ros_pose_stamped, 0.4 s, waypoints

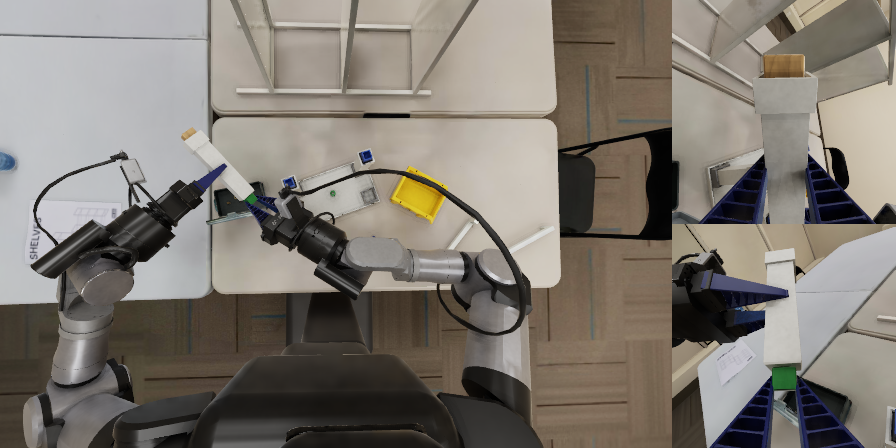R 365 170 266, 51 84 -20, 71 -54 -45, 22. L 431 228 304, 75 -57 -33, -4 -54 84, 34. Camera 299 0 849, 2 -4 -100, 0 -100 4
right_pose: {position: {x: 0.3653, y: 0.1702, z: 0.2661}, orientation: {x: -0.746, y: -0.212, z: -0.461, w: 0.430}}
right_gripper: {position: 0.0217}
left_pose: {position: {x: 0.4311, y: 0.2275, z: 0.3040}, orientation: {x: 0.794, y: 0.182, z: 0.374, w: 0.444}}
left_gripper: {position: 0.0339}

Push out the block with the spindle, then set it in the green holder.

right_pose: {position: {x: 0.2914, y: 0.0964, z: 0.2184}, orientation: {x: -0.755, y: -0.180, z: -0.454, w: 0.437}}
right_gripper: {position: 0.0000}
left_pose: {position: {x: 0.4309, y: 0.2274, z: 0.3025}, orientation: {x: 0.795, y: 0.181, z: 0.373, w: 0.443}}
left_gripper: {position: 0.0000}
